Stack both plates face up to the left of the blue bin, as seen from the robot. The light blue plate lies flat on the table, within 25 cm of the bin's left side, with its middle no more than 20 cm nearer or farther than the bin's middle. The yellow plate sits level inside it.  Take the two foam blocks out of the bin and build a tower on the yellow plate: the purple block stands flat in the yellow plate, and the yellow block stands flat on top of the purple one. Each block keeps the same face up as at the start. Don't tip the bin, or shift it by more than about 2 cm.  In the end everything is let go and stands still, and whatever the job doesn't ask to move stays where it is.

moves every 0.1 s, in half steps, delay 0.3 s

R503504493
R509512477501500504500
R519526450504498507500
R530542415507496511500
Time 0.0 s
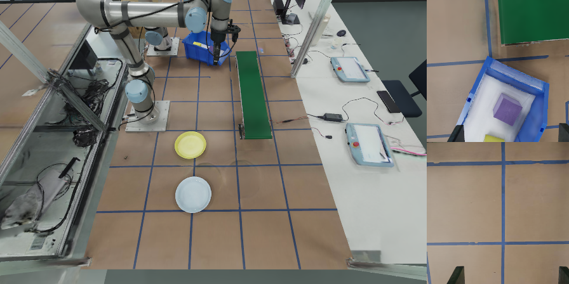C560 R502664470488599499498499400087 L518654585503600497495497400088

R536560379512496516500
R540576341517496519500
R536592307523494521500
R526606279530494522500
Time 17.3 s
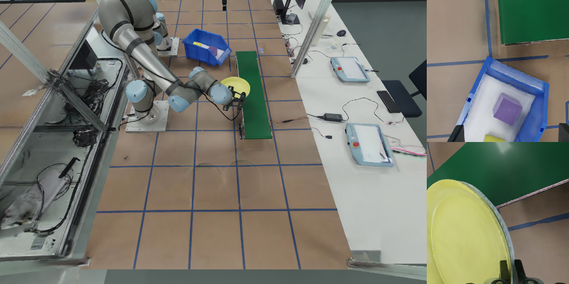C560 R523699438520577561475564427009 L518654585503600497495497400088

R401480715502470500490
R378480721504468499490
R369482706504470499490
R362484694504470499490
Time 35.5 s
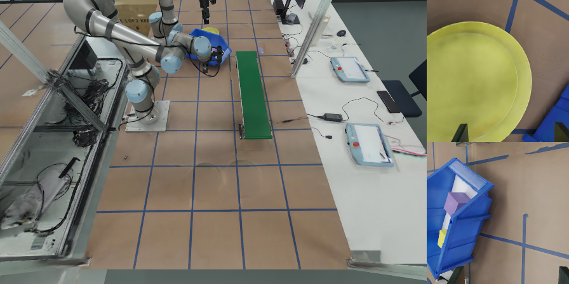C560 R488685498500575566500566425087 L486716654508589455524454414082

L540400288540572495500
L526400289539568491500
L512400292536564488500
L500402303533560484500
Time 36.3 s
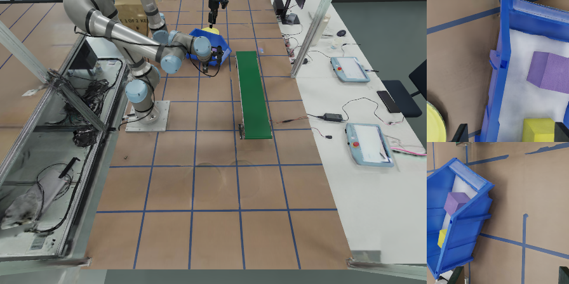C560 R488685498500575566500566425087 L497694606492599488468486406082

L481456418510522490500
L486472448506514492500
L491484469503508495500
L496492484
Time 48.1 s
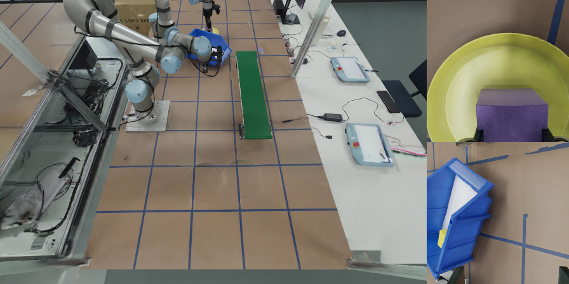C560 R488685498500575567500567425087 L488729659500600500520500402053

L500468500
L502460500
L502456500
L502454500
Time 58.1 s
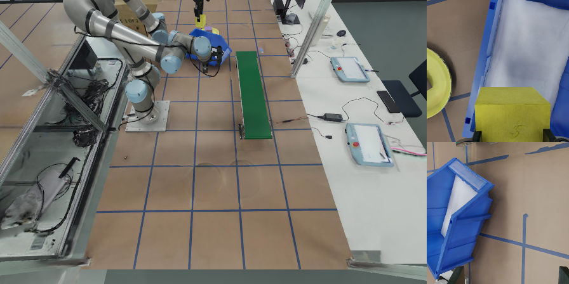C560 R488685498500575567500567425087 L475681609500600500475500403052

hold
L513512520502494500490
L543544572500480500490
L575590649500462500490
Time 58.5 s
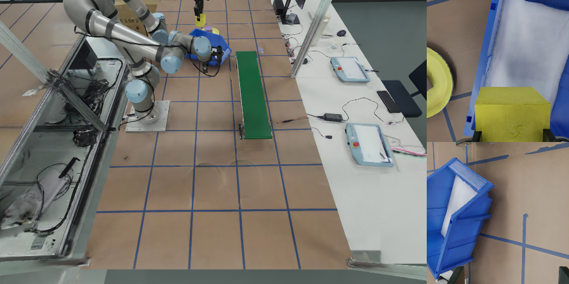C560 R488685498500575567500567425087 L475680609500600500476500403052

L589636728500442500490
L572620701500450500490
L553640734500444500490
L527604674498460500490
L511610684498458500490
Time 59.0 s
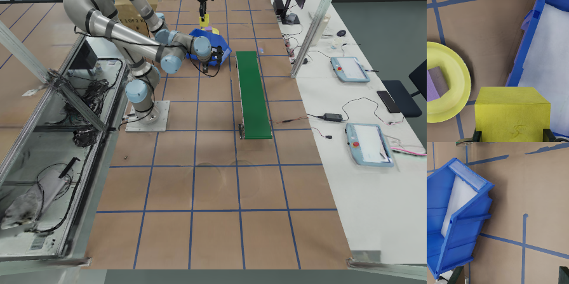C560 R488685498500575567500567425087 L483688624500600500489500401052

L499596656498464500490
L493572614500472502490
L492548574500482502490
L495528540500490502490
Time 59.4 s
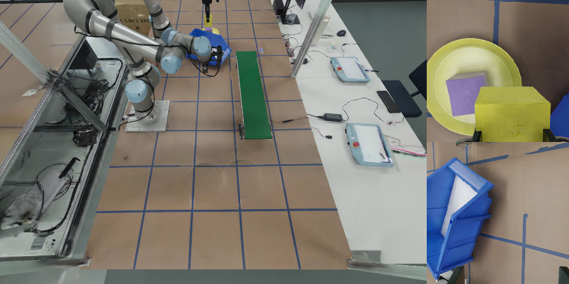C560 R488685498500575567500567425087 L488702648500600500508500400052

L496516519
L498510509
L499506504
L498504500
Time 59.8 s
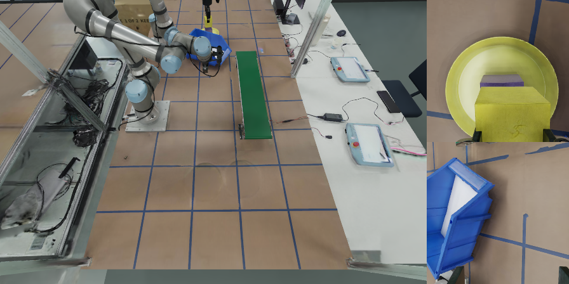C560 R488685498500575567500567425087 L487709659500600500517500402052

hold
hold
hold
hold
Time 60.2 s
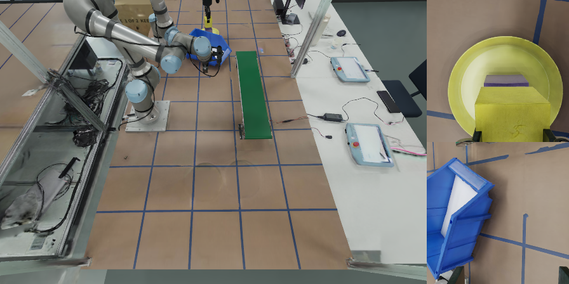C560 R488685498500575567500567425087 L487710660500600500518500402052

L500508500
L500516500
L502522500
L500524500
L500524500
L500524500
L500518500500500498530
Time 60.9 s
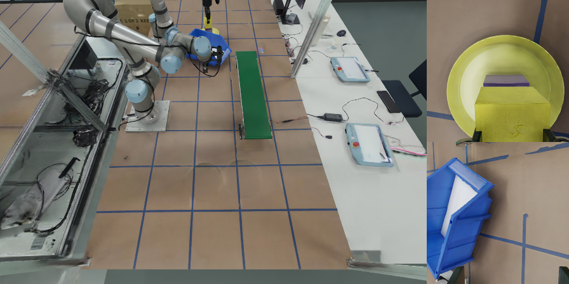C560 R488685498500575567500567425087 L487711659500600500518500402052

L502512500500500498530
L502506500500500500530
L502502500500500500530
L500490500500500500524
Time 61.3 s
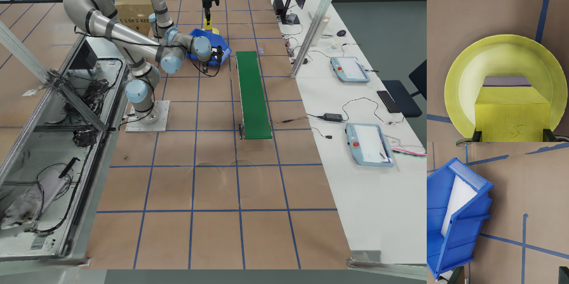C560 R488685498500575567500567425087 L487714659500600500518500402052

L500480500500500500509
L500470500
L500462500
L498458500
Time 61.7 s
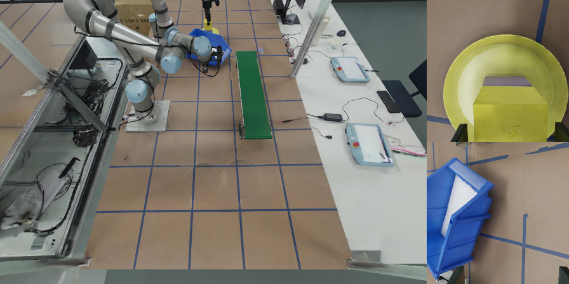C560 R488685498500575567500567425087 L487715659500600500518500402082

L498458498
L495458497
L493458497
L491458498
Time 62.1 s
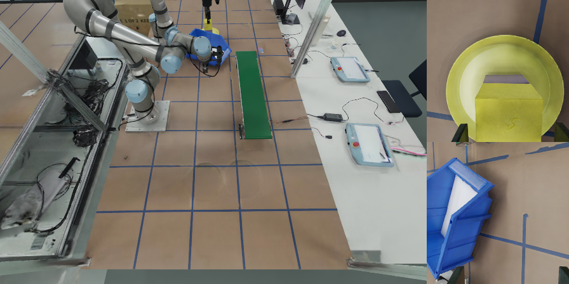C560 R488685498500575567500567425087 L487711659500600500518500402082

L489458496
L487458497
L487458497
L487458497
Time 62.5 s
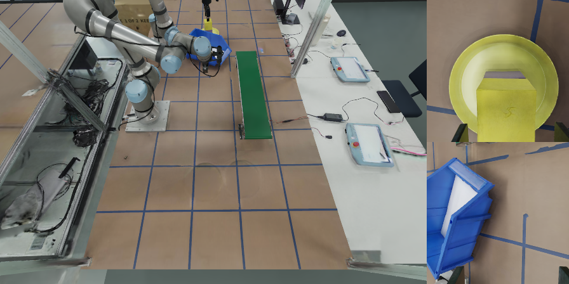C560 R488685498500575567500567425087 L486706659500600500518500402082

L487458497
L491468496
L493478497
L496486499
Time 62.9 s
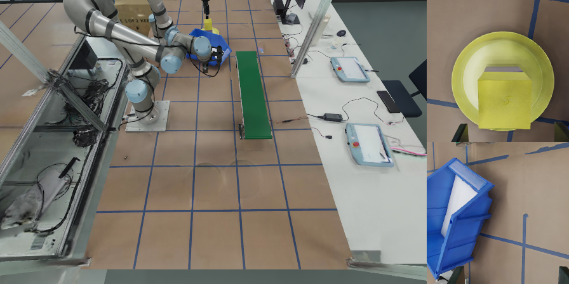C560 R488685498500575567500567425087 L484701658500600500518500402082

L498492500
L500496500
hold
hold
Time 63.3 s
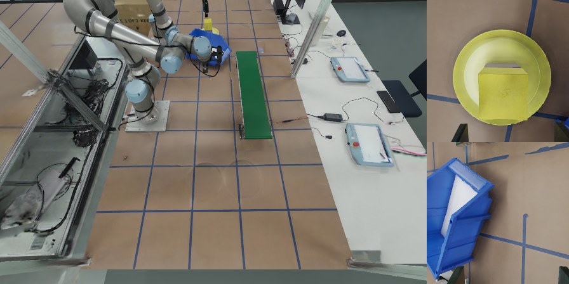C560 R488685498500575567500567425087 L484698658500600500518500402082

hold
hold
hold
hold
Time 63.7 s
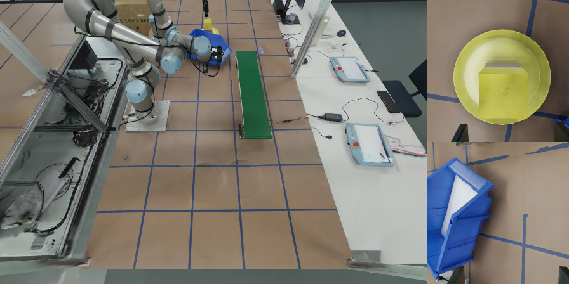C560 R488685498500575567500567425087 L483698658500600500518500402082

hold
hold
hold
hold
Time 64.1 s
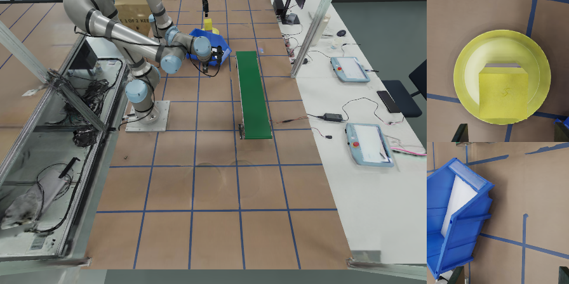C560 R488685498500575567500567425087 L483698658500600500518500402082

hold
hold
hold
hold
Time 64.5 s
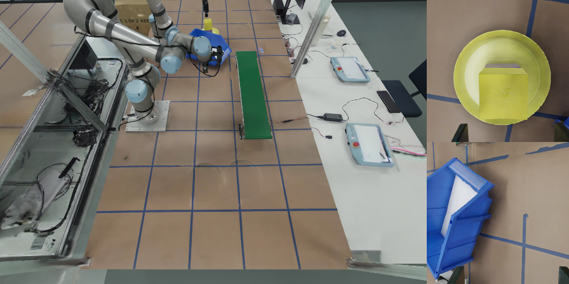C560 R488685498500575567500567425087 L484698658500600500518500402082

done
